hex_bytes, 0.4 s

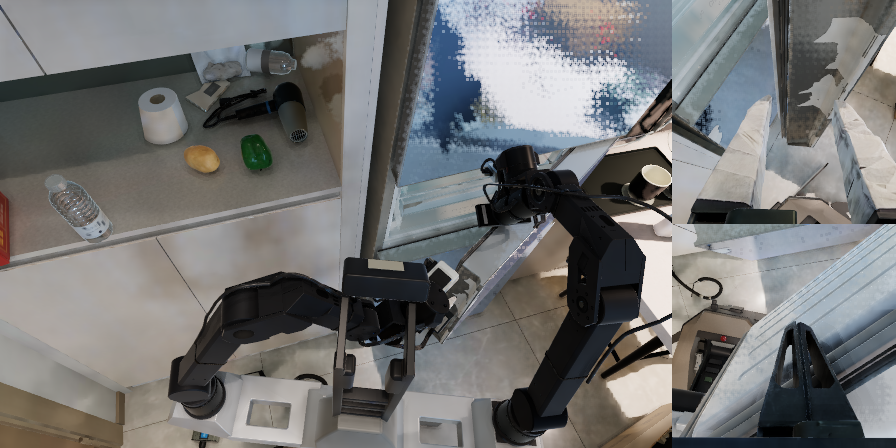R 343 746 512, -4 92 38, 99 0 11, 0. L 219 761 347, 65 50 57, 66 0 -75, 39. Camera 1098, 1 83 56, 100 -1 0

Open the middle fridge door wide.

5B59DD7157697E697EFFF81740468687B8097B39A7
